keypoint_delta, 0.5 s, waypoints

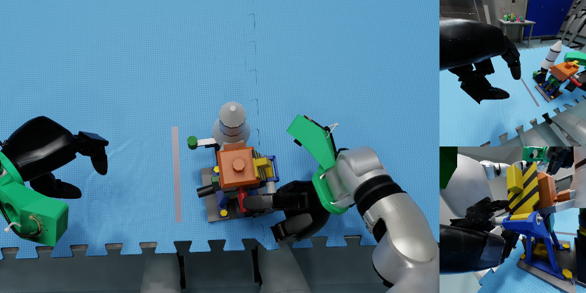R 37 905 179, -92 -35 -20, -36 93 1, 13, tips -2 73 132, -2 94 130, -43 38 56. L -188 850 208, 33 93 -14, -73 16 -67, 35, tips 10 -65 134, 8 -104 135, -37 -38 67. Camera 1040, 0 96 29, 100 0 0

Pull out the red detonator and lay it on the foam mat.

R499498483496513498505489497i500500500m500500500 L499499499496502497505500505t500499500i500501500m500500500
